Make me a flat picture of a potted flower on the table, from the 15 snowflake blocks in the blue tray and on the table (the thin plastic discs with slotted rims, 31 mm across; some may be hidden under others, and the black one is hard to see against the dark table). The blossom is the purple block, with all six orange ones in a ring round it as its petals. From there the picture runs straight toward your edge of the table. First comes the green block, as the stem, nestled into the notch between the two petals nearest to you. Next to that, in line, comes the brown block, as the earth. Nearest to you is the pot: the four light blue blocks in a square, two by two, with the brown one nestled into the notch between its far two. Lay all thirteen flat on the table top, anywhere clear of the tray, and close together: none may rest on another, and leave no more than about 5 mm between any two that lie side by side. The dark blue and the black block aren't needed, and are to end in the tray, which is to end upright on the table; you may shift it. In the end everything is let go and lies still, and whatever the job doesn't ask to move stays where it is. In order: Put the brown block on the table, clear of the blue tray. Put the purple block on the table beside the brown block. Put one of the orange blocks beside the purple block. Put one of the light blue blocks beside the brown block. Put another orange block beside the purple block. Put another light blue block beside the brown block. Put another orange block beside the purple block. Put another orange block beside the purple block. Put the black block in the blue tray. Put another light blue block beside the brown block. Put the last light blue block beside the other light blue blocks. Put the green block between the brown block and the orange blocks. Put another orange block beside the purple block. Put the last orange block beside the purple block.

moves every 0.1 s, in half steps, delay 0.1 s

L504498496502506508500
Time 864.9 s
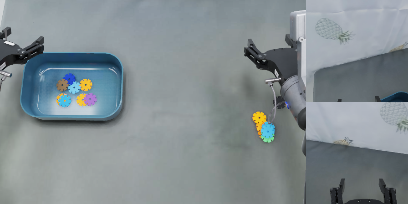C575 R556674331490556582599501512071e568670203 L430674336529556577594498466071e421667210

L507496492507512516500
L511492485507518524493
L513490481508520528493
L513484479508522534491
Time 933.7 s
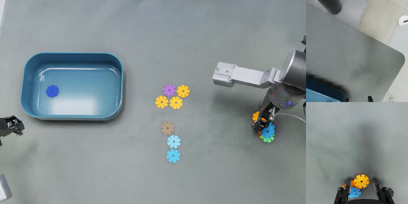C575 R559714299497600493543507590046e608600260 L420688284500600500409500458040e373598223

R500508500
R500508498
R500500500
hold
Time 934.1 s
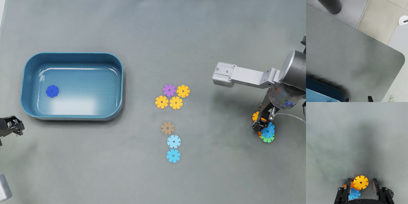C575 R559715300497600494543507590045e608600260 L420688284500600500409500458040e373598223

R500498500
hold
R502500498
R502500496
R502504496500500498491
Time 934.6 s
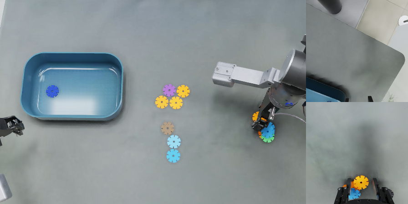C575 R559715299497600493543507590045e608600260 L420688284500600500409500458040e373598223

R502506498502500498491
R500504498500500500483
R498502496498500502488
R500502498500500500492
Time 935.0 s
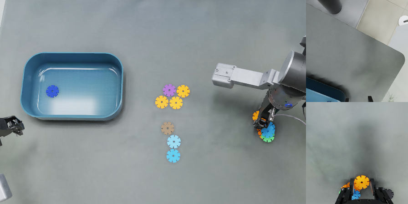C575 R559715299497600494543507590032e608600260 L420688284500600500409500458040e373598223

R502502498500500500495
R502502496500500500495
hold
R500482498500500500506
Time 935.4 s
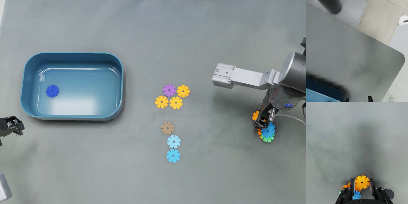C575 R559715299497600494543507590030e608600260 L420688284500600500409500458040e373598223

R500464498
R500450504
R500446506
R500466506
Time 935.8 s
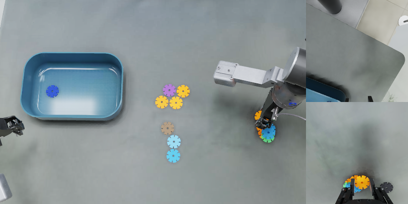C575 R559709298497600493543507590030e609597258 L420688284500600500409500458040e373598223

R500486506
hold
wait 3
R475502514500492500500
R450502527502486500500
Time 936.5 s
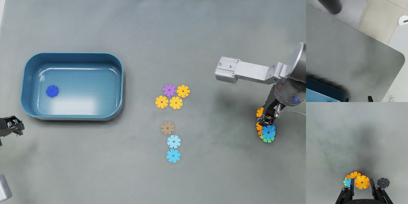C575 R559706299497600494542507591030e609596259 L420688284500600500409500458040e373598223

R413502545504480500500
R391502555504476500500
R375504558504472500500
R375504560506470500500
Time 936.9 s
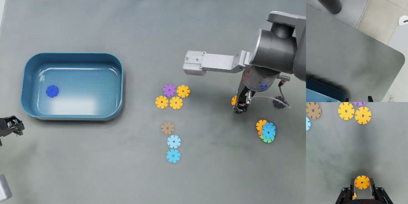C575 R543706308499600496529505596030e596596270 L420688284500600500409500458040e373598223

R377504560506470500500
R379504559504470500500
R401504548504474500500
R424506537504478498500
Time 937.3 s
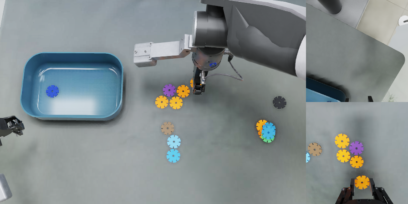C575 R519707320499600499509501600030e575598280 L420688284500600500409500458040e373598223

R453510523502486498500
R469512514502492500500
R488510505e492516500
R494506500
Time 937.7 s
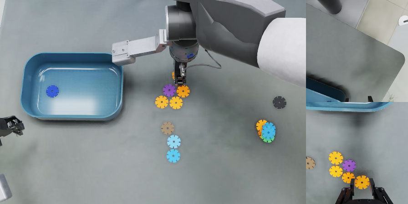C575 R511708324501600501500499600030e565599283 L420688284500600500409500458040e373598223

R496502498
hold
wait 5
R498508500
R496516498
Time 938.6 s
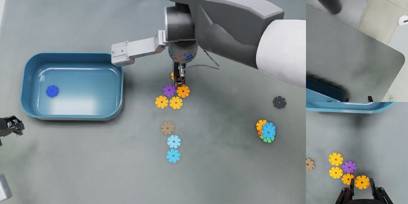C575 R511709324500600500500500600030e565601283 L420688284500600500409500458040e373598223

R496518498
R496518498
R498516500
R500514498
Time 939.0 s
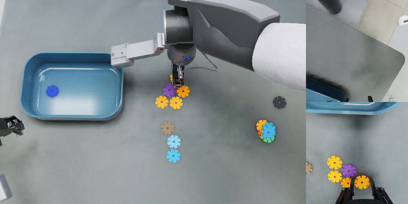C575 R510712324500600500500500600030e564603283 L420688284500600500409500458040e373598223

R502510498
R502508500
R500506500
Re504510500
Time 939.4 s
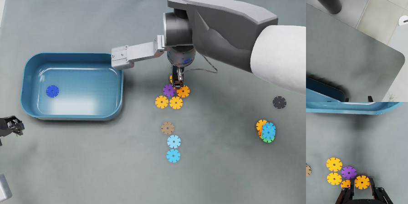C575 R510714324500600500500500600030e563604283 L420688284500600500409500458040e373598223

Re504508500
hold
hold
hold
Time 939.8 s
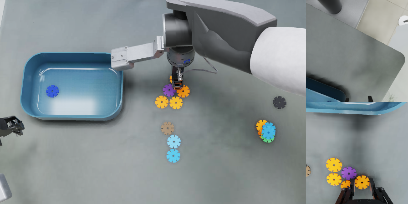C575 R510714324500600500500500600030e564605283 L420688284500600500409500458040e373598223

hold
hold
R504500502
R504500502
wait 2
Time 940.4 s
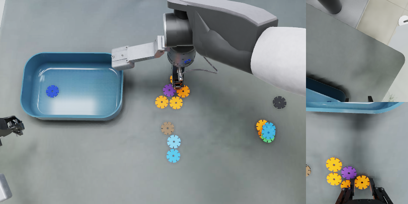C575 R510714324500600500500500600030e564605283 L420688284500600500409500458040e373598223

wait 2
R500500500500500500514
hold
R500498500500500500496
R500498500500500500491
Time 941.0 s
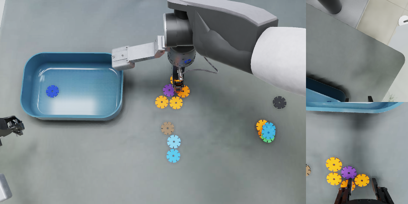C575 R510714324500600500500500600040e564605283 L420688284500600500409500458040e373598223

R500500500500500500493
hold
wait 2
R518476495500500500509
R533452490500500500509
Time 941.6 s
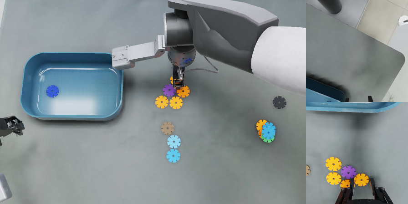C575 R511714324500600500500500600033e566604282 L420688284500600500409500458040e373598223

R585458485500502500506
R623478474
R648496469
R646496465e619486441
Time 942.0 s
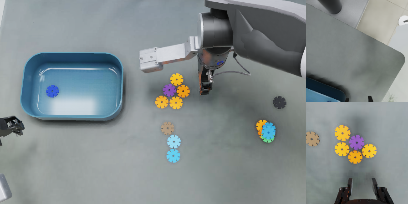C575 R529708319500600500500500600040e581597278 L420688284500600500409500458040e373598223

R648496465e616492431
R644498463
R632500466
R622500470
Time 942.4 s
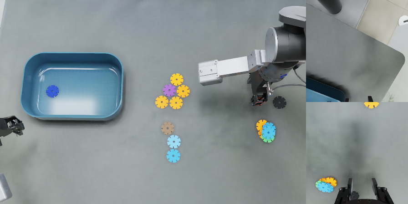C575 R557708312500600500499500600040e602595266 L420688284500600500409500458040e373598223

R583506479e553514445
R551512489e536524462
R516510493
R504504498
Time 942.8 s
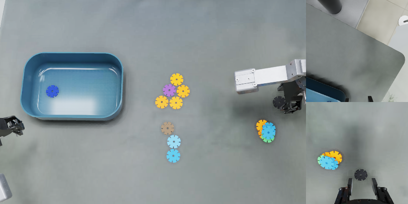C575 R572709309501600500500500600040e611596256 L420688284500600500409500458040e373598223

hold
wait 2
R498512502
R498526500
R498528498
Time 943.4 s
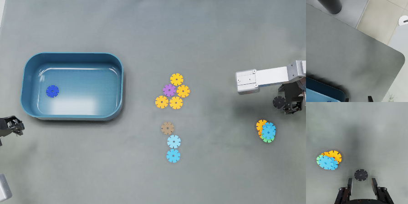C575 R573711309500600500500500600040e611597256 L420688284500600500409500458040e373598223

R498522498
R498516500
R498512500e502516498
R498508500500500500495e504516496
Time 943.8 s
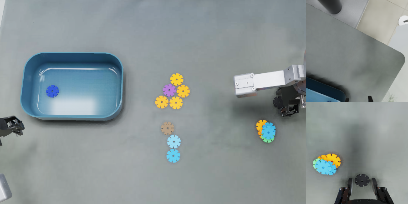C575 R573715309501600500500500600040e610600257 L420688284500600500409500458040e373598223

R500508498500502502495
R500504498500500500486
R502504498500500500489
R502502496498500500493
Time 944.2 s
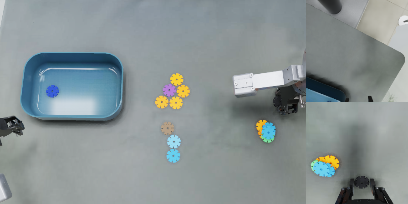C575 R572716309500600501500499600031e611601257 L420688284500600500409500458040e373598223

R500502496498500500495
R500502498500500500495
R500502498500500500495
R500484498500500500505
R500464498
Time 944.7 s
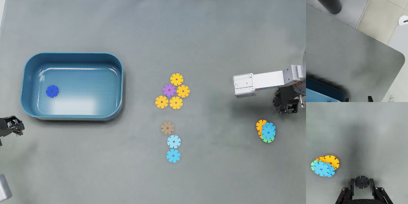C575 R572716309500600500500500600030e611601256 L420688284500600500409500458040e373598223

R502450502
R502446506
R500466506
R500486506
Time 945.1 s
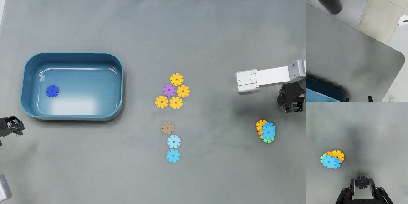C575 R572707308500600500500500600030e612598254 L420688284500600500409500458040e373598223

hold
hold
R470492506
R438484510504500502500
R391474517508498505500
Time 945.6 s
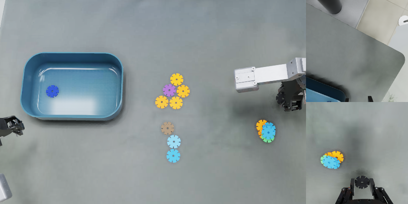C575 R569706309500600501501499600030e611597256 L420688284500600500409500458040e373598223

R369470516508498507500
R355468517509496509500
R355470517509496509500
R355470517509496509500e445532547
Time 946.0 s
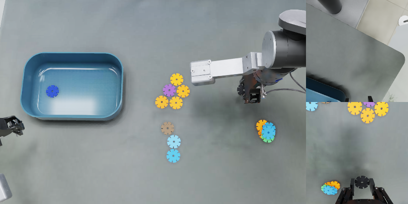C575 R544700312496600507501493600030e604599264 L420688284500600500409500458040e373598223

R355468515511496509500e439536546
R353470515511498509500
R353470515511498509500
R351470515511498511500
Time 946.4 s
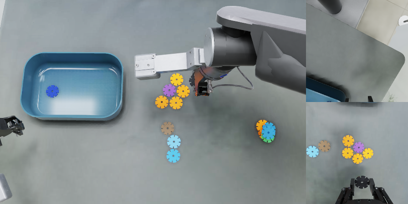C575 R517694316490598514501486599030e591604273 L420688284500600500409500458040e373598223

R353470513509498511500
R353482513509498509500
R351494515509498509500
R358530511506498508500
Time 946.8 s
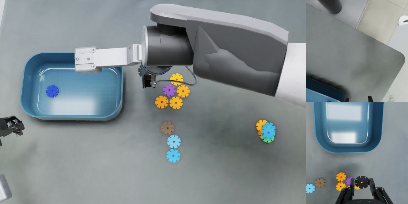C575 R488689320484596522502478598030e573610280 L420688284500600500409500458040e373598223

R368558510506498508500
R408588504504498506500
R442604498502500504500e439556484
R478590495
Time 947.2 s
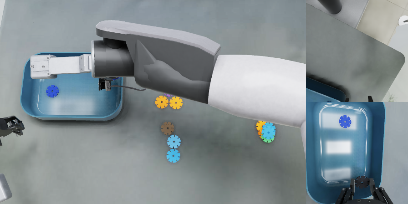C575 R466701323479594527502473596030e554620280 L420688284500600500409500458040e373598223

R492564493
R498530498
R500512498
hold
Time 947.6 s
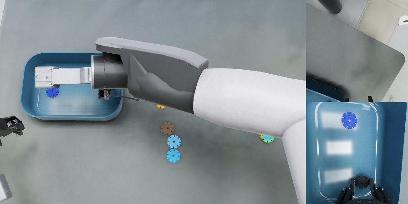C575 R464712322479594526502474596030e550625278 L420688284500600500409500458040e373598223

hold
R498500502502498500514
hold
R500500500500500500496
